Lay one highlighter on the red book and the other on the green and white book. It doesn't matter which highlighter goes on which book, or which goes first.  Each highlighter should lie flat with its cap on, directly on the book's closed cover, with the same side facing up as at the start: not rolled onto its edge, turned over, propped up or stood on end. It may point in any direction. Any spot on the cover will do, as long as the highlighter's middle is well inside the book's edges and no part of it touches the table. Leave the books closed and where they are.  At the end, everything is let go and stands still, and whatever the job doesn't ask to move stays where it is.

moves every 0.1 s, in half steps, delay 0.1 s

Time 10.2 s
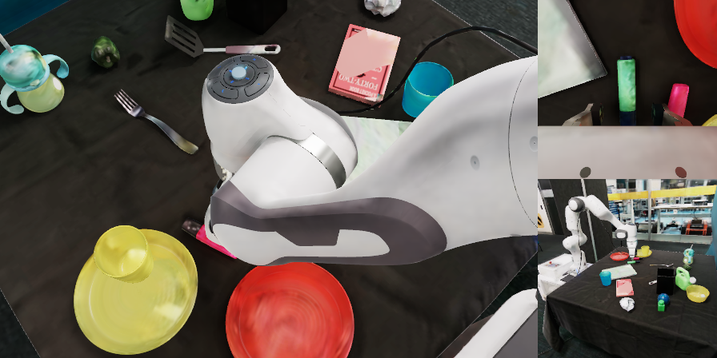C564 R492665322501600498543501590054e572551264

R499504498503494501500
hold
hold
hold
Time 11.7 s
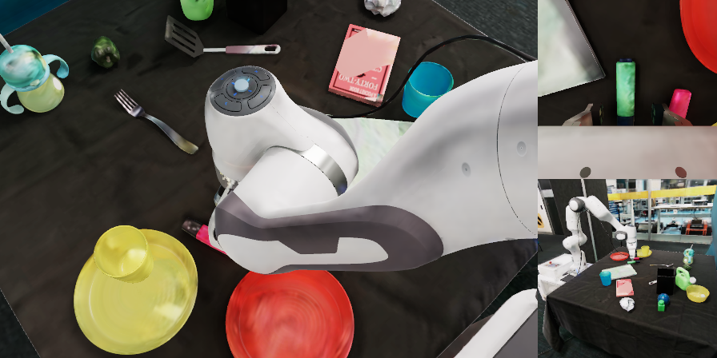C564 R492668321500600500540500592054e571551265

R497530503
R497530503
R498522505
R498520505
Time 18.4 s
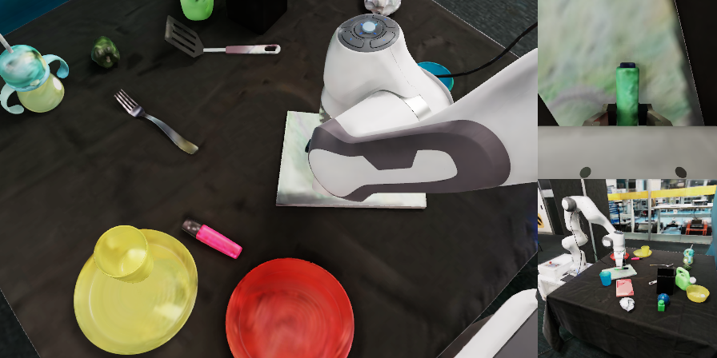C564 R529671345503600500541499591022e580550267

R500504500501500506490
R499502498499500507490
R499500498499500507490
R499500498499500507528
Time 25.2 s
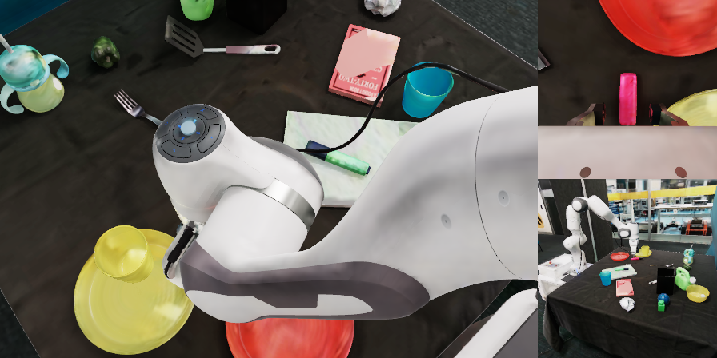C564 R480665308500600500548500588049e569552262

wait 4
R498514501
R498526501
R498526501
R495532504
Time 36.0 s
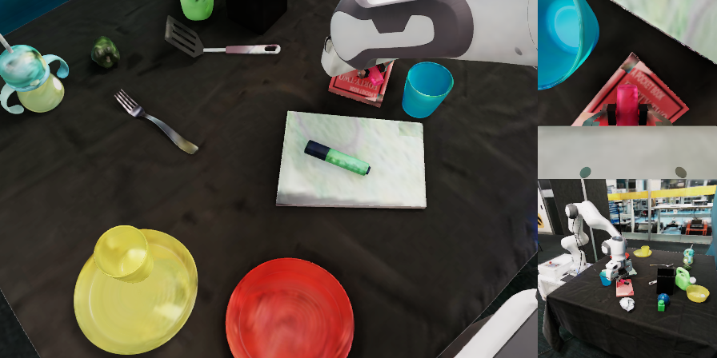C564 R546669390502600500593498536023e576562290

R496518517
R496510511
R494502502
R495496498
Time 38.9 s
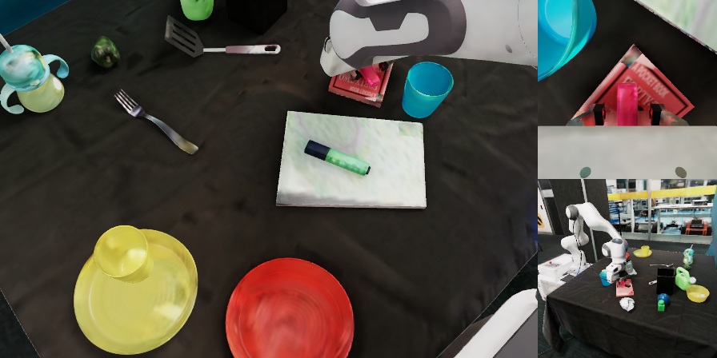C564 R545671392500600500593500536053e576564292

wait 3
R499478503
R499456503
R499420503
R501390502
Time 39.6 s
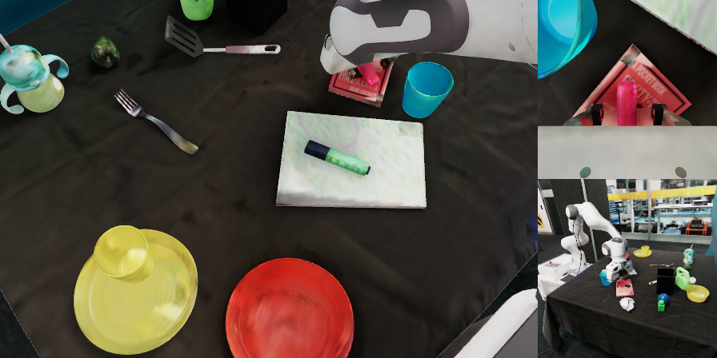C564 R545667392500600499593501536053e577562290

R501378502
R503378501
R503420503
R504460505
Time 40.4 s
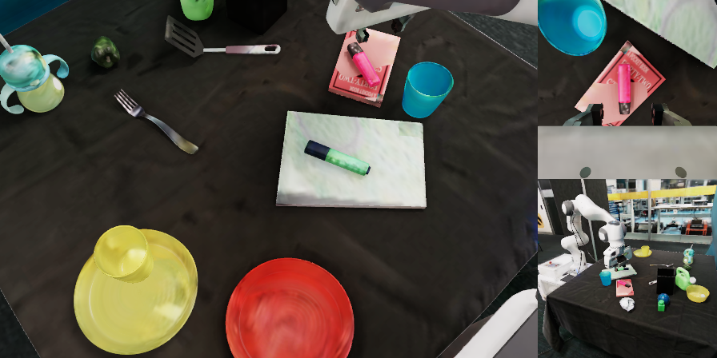C564 R545646391497600499593503536053e580557283

R502514510501500493500
R501510508
R497506508
R495500509
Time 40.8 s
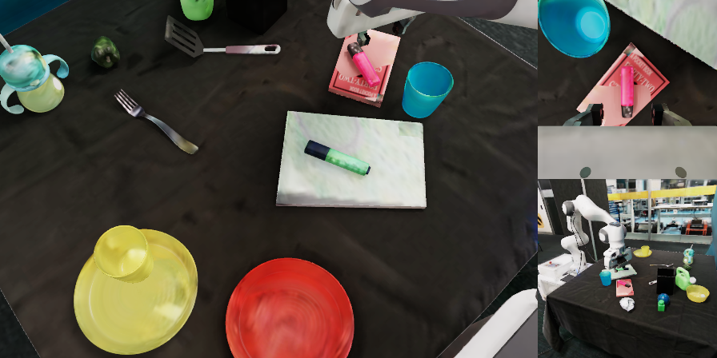C564 R546648391500600499593500537053e580557284

R495498509
R499496507
R500498504
hold
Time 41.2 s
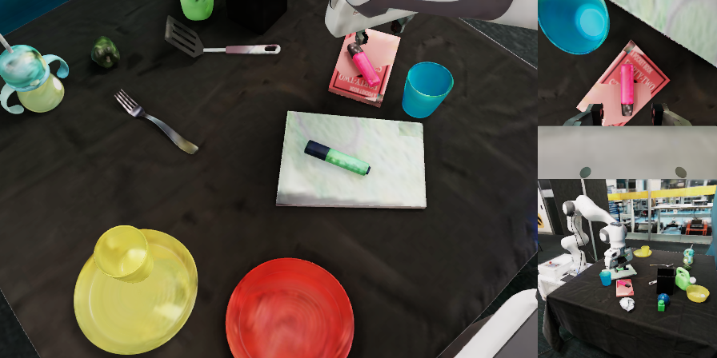C564 R545647392501600500593500536053e579557284

hold
hold
hold
hold
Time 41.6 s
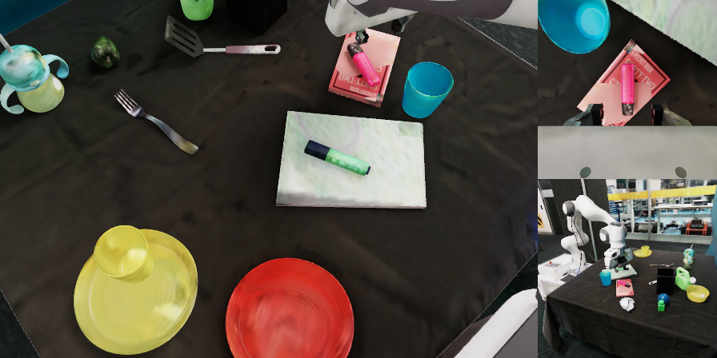C564 R545648392501600500593500536053e579557284

hold
hold
hold
hold
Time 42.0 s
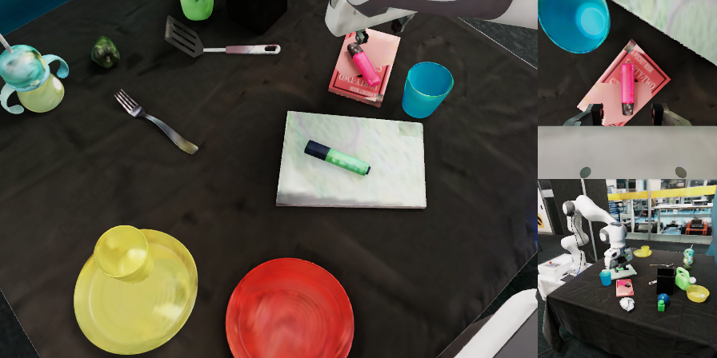C564 R545648392501600500593500536053e579557284

hold
hold
hold
hold
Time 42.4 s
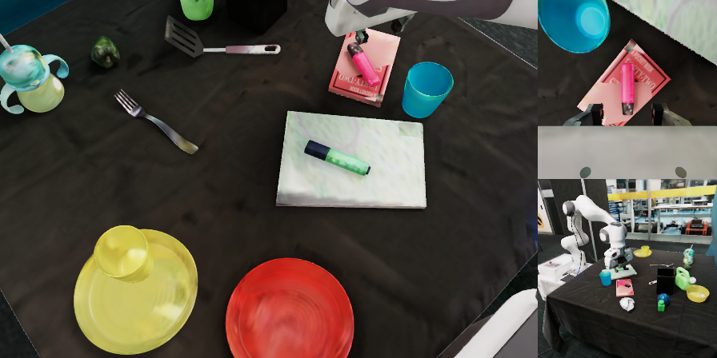C564 R545648392501600500593500536053e579557284

done
